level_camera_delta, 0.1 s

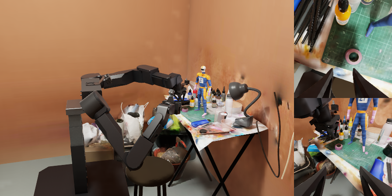R 172 648 1643, 46 20 86, 88 -1 -47, 58. L 225 691 1861, 26 95 18, 62 -3 -78, 34. Base. Camera 771, 0 34 94, 100 0 0

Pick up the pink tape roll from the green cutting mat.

R500500500501500500502 L501500502500499500499
